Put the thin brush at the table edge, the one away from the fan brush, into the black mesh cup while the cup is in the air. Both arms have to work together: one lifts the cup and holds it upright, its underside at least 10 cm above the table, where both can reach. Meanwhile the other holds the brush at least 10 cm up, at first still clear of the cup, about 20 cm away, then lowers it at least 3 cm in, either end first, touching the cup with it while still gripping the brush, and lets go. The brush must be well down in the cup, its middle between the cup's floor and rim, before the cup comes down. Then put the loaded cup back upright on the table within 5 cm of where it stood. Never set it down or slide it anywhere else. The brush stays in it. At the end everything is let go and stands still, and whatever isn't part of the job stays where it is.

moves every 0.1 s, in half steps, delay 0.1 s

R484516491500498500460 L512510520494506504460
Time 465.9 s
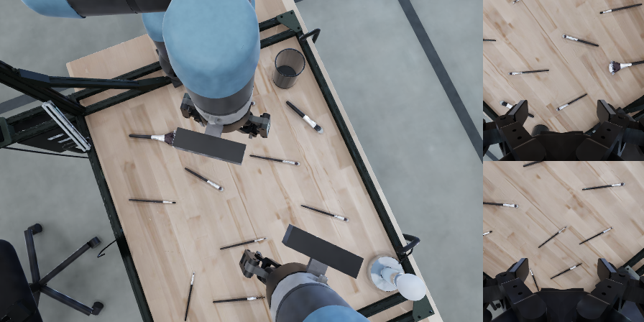C582 R513620218498600498591501458085 L490621281499600501403499525085

R468532483500496500460 L524520542489512506460
R445556470500492500460 L541534575480522512460
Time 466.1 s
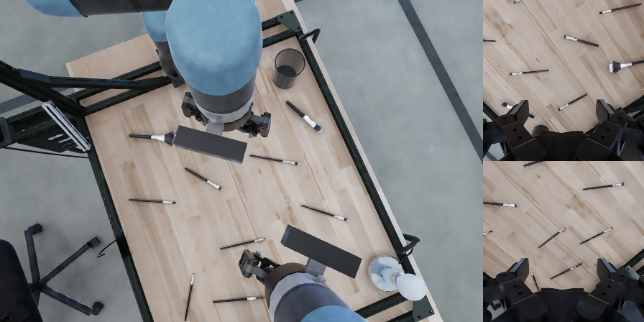C582 R510622216498600498591501459069 L492623284497600497404498529068

R436566461500490500469 L551540589476526512469
R420584453501488498485 L561552611470532516484
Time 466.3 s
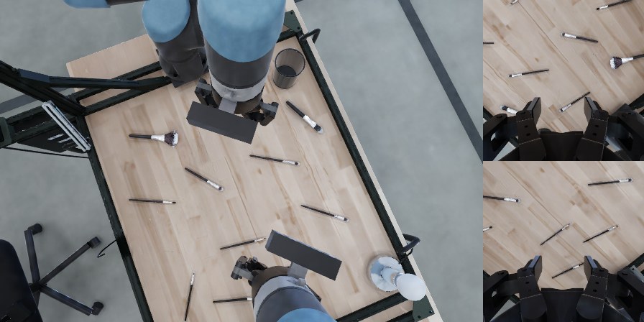C582 R505628214498600499592501462044 L496626291493599491407497536042

R413590448501488498493 L565556618467534517495
R406598445501486498500 L568560626467536519500
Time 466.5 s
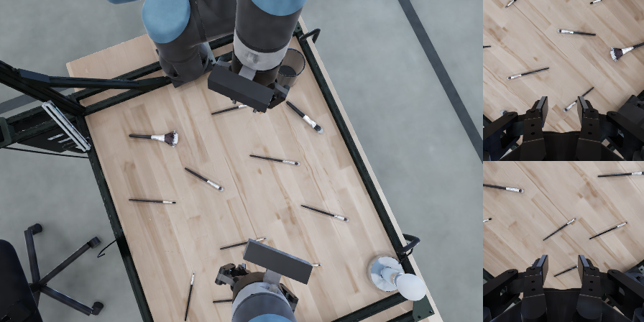C582 R497635209499600499594501465038 L502631302487597482411497546038

R408598444500486500500 L567558624467536517500
R410602445500486500500 L567560624467534517500
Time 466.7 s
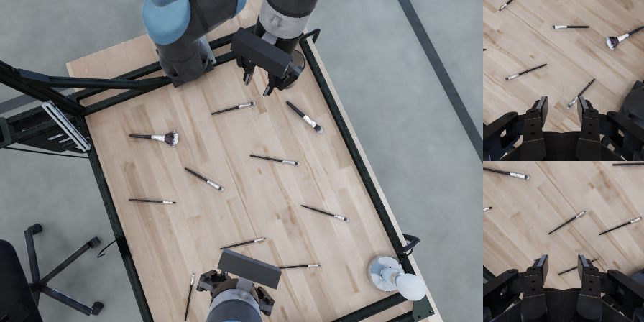C582 R489644205499600500595501469038 L508635313479594474417497556038

R412604445498488499500 L565562623467534519500
R413606448498488499500 L565566623468534520500
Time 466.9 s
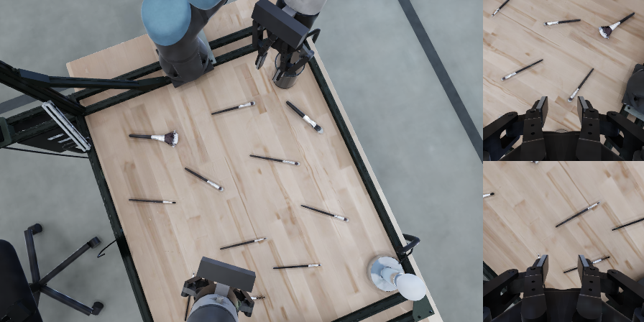C582 R481652200499600500596501473038 L514641324471590467424500565038

R415608449499488497500 L564568620468536520500
R423612450501488498500 L563572618469534518500
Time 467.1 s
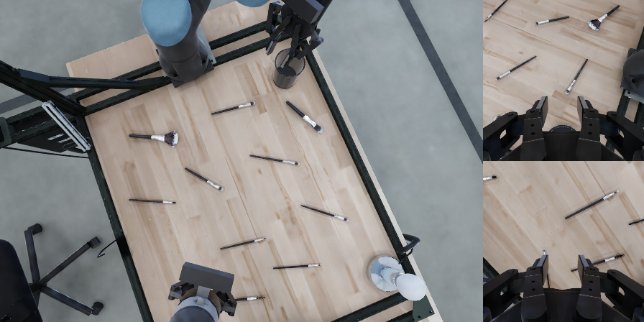C582 R473661196499600500597501477038 L520646334462584462432502573038

R429614452499488497500 L560576614469532518500
R446608461498492499500 L552578596474526516500
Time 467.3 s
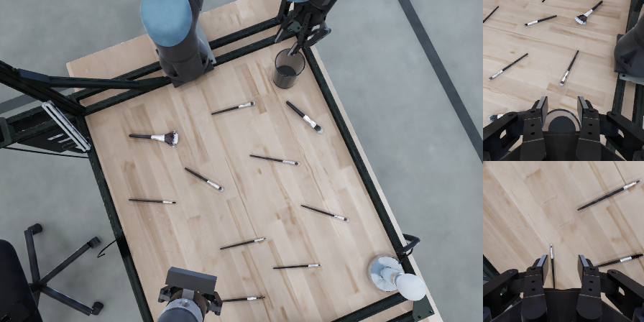C582 R464674192499600500598501481038 L527655347452577458441507580038

R458598470498494499500 L543578582478524513500
R480580481 L524568548486514507500
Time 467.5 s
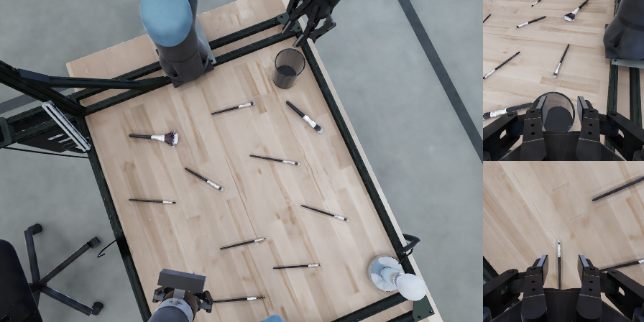C582 R461680190499600500598501482038 L530660352447573457445510583038

R490566487 L512562529491508505500
R501538492 L501536509
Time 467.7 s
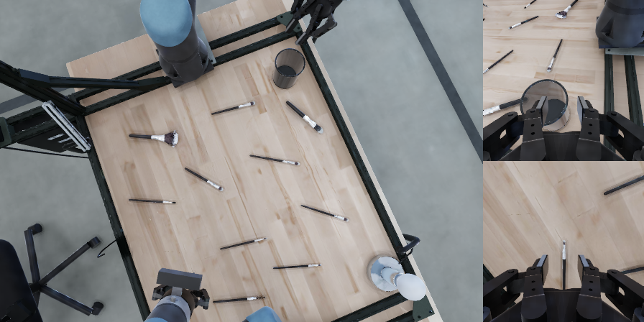C582 R460686189499600500599501483038 L532665355445571456448512584038

R503520493 L498518506
R505504493 L495502502
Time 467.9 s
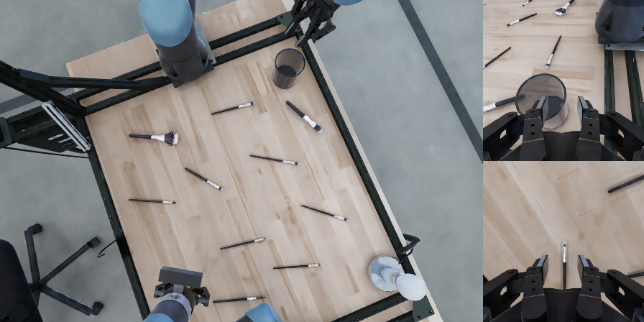C582 R460688189499600500599501483038 L532667356444570456448512585038

R504504495
R504504495
R504504495
R501502496
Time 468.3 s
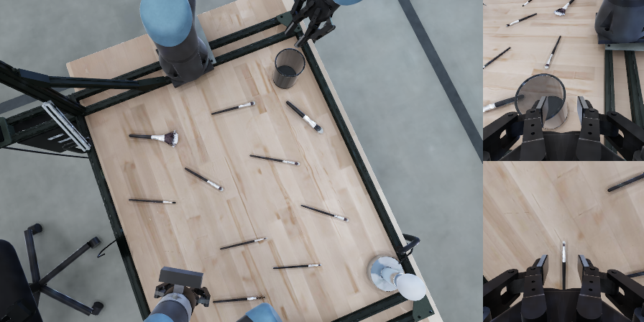C582 R460688189499600500599501483038 L532667356444570456448512585038

hold
hold
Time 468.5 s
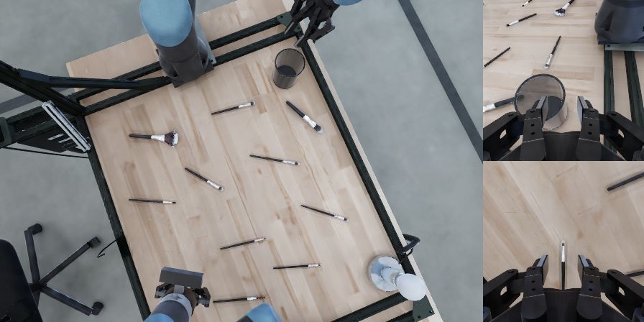C582 R460688188500600500599500483038 L532668356444570456448512585038

hold
R500510500 L493508495
R500518500 L488516491
R501530498 L479528483
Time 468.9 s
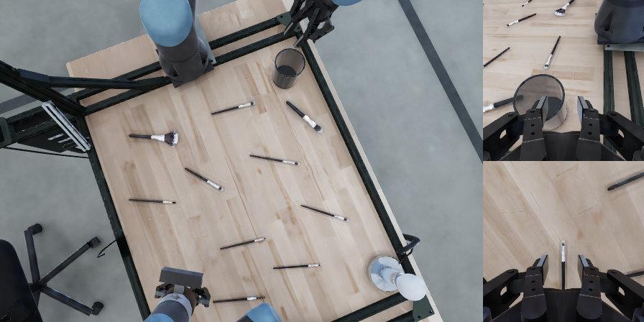C582 R460690188500600500599500483038 L531669355444570456448511585038

R501534498 L477534478
R501536498 L473536476
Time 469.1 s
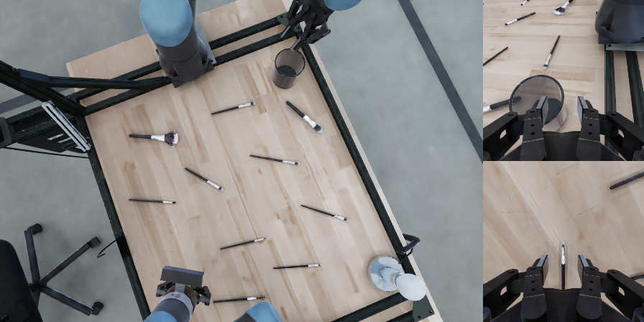C582 R460692188500600500599500483038 L528672354444570456448511585038

R500532500 L477532478
R500524500 L481526482
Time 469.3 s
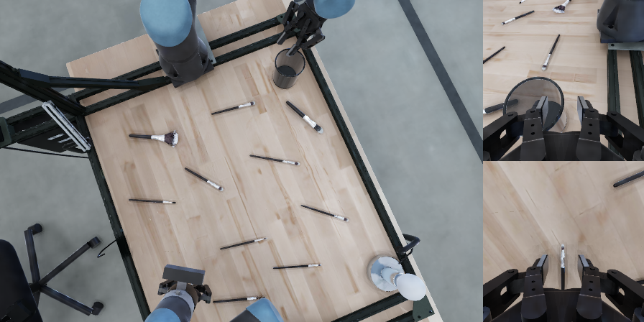C582 R460695188500600500599500483038 L526675352444570456448511585038

R500518500 L487520484
R500510500 L493512491
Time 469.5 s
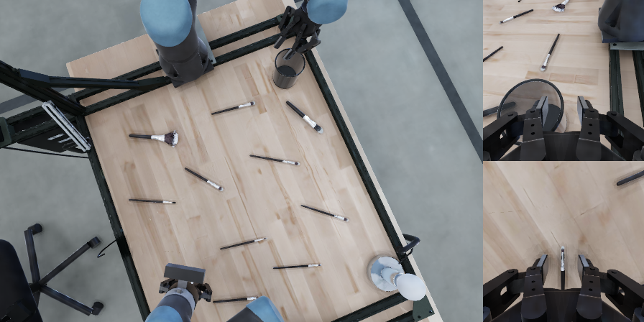C582 R460697188500600500599500483038 L525677351444570456448511585038

R501506498 L498506495
hold
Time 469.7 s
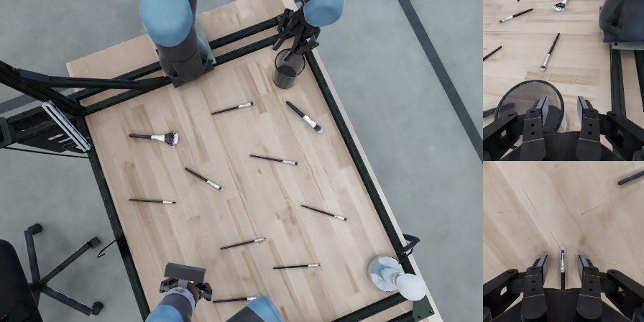C582 R460697188500600500599500483038 L524677350444570456448512585038

hold
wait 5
R500500500500500500462 L501498498500500500462
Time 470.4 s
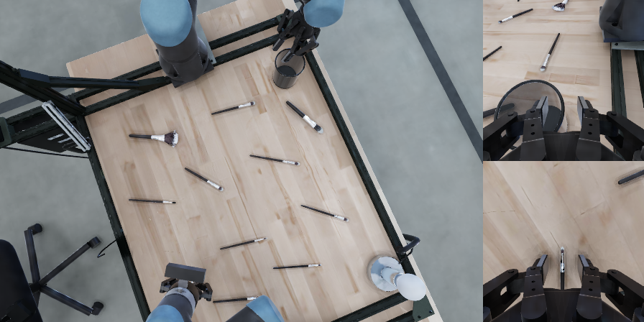C582 R460698188500600500599500483038 L524678350444570456448511585038

R500500500500500500462 L501498498500500500462
R500498500500500500463 L500498500500500500464
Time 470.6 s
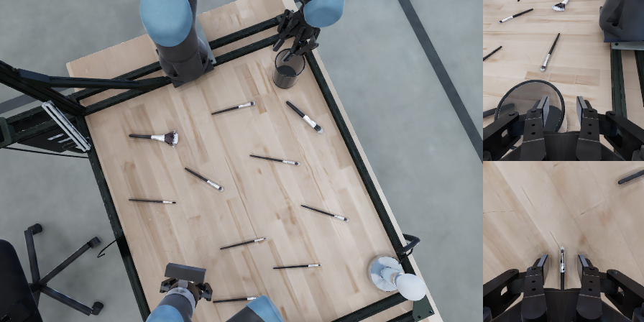C582 R460698188500600500599500483014 L524677350444570456448511585015

R500498500500500500479 L500500500501500498479
R500498500500500500494 L500500500501500498491
